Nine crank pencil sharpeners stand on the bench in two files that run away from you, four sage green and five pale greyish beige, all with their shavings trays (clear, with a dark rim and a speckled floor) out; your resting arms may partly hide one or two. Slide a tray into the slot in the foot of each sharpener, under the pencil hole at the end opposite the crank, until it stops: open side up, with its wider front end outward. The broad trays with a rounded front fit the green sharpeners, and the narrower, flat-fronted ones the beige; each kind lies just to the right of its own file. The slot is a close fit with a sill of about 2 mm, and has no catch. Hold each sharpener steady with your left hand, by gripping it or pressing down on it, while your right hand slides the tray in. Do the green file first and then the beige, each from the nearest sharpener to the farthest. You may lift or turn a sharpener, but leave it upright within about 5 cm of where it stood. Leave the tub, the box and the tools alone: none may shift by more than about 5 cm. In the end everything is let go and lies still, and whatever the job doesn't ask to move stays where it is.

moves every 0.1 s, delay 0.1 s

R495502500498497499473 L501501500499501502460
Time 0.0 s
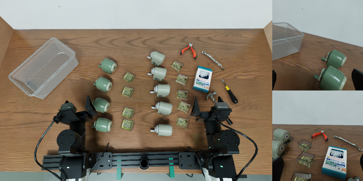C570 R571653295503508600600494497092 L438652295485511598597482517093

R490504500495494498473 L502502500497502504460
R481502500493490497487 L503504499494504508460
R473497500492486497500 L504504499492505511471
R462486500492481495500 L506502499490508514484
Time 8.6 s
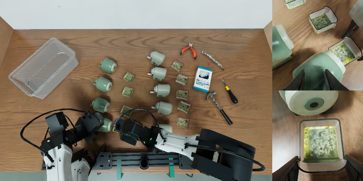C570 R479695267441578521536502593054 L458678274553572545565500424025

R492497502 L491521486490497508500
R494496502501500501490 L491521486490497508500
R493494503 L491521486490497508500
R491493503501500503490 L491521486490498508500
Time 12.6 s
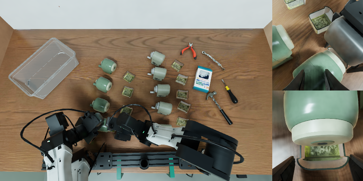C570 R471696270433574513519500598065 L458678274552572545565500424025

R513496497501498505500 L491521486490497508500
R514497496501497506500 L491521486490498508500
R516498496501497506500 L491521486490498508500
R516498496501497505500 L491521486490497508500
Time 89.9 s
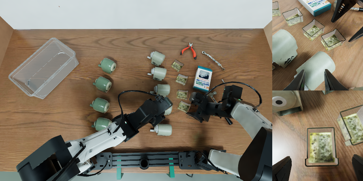C570 R563687293443577530547501588073 L529670290567558546557500418024

L501498500
hold
L501498500
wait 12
R499508495499501501500 L504500504
R497516490498501501500 L508501507
R496522489497501501500 L512509509
R495526487496500502500 L513518510
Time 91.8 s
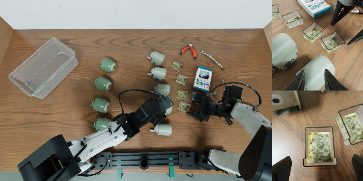C570 R563690293443577530547501588073 L531670292568557547557500418024

R496523489496500501500 L507523506
R496519489497500501500 L503522502
R497512491498500501482 L500515500
R497508492498500501482 L498514498
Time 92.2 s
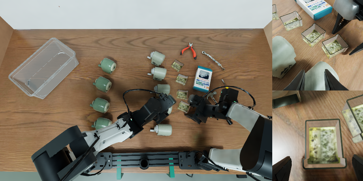C570 R563695292443577529547502588065 L534674294568556547557500418024

R498504495499500500472 L496512498
R499501498500500500481 L496512498498499502500
R500500500500500500491 L496512498498500502500
R501499502500500500491 L496512498498500502500
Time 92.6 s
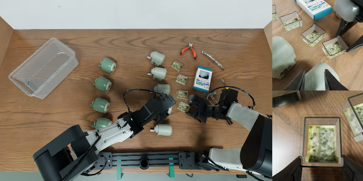C570 R563695292442577529548503588047 L534674294568556547557500418024

R502493503501501499491 L496511497498500503500
R502487503502503497490 L496509497
R494489488499504499490 L497508497
R487492476495504500490 L497510498
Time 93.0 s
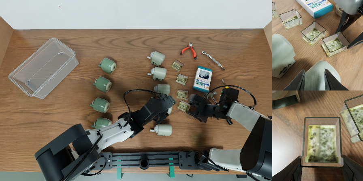C570 R564693293443577530548501588047 L534676294568557547557500418024

R483501469493505501490 L494516496498500503500
R482506472494505501490 L491522494496499505500
R485506480497503500490 L488525492495499507500
R486505486499500499490 L484532490493499510500
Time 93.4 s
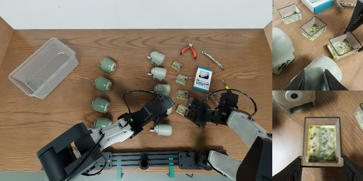C570 R560691286444577530552504586046 L533678293567558546557500418024

R490506491 L482537488492500511500
R494506492499501498490 L480541486491500512500
R497507492498501498490 L480540486492500512500
R498506493498501498490 L480540487492500512500
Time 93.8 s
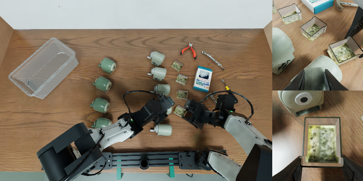C570 R557691285444577531552503586046 L533678293567558546557500418024

R498506493 L480540487492499512500
R497505493 L480540487492499511500
R497505493 L480540487492499511500
R498504495 L480540487491500512500
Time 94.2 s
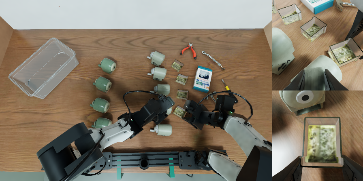C570 R557691284445578530552504585046 L533678293567558546557500418024

R500503497 L480540487491500512500
L481539486491500512500
L481540486492500512500
L481539487492500512500
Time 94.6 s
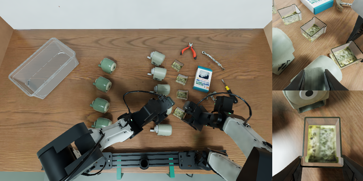C570 R557692283445578530552504585046 L533678293567558546557500418024

L480540487492500512500
R498502501 L480540487491500512500
R496504501499498500490 L480540486491500512500
R494506499498498501490 L481539486492500512500
R493508499497498501490 L481540486492500512500
R493508499496498501490 L480540487492499512500
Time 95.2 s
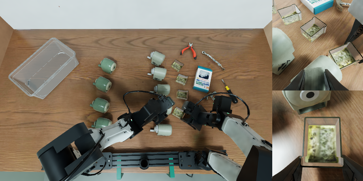C570 R556693284445578529550503586046 L533678293567558546557500418024

R493509498496498501490 L480540487491499512500
R496507498497499501490 L480540487491499512500
R496503500 L480539487491500512500
R495501500498500501490 L480540487492500512500
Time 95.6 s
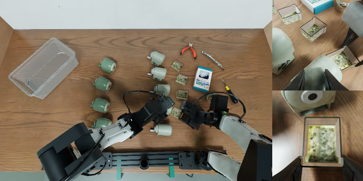C570 R554695285444578527548504587046 L533678293567558546557500418025

R493500502499500500490 L481539486492500512500
R494499503 L481540486491500512500
R494498502500501501490 L480540487491500512500
R495496503501501502490 L480540487491500512500
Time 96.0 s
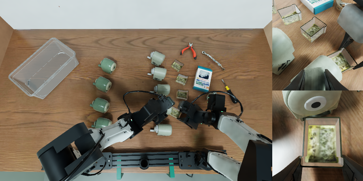C570 R552694285444578527548504588046 L533678293567558546557500418025

R495494504502500503490 L481540486492500512500
R494493504502499504490 L481540486492500512500
R493493504502499504490 L480540486492500512500
R492493504502500504490 L480540487491499512500
